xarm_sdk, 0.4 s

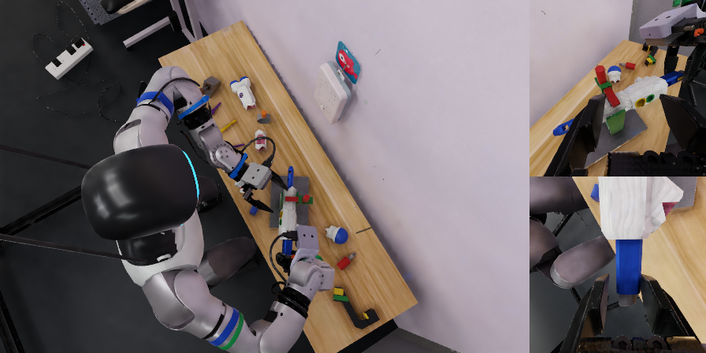R 216 -114 99, -28 38 -88, 85 -32 -41, 33. L 237 20 162, 59 -70 -41, -76 -64 0, 60. Camera 148 -161 1067, 8 26 -96, 95 -30 0
right.set_servo_cartesian([215.6, -114.5, 99.5, -155.2, -13.9, 63.1])
right.set_gripper_position(347)
left.set_servo_cartesian([236.7, 20.0, 162.5, -179.9, -66.0, -49.9])
left.set_gripper_position(640)

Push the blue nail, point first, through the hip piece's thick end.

right.set_servo_cartesian([213.8, -133.8, 106.3, -149.0, -40.9, 49.4])
right.set_gripper_position(349)
left.set_servo_cartesian([236.5, 19.7, 162.5, -180.0, -66.0, -49.8])
left.set_gripper_position(644)
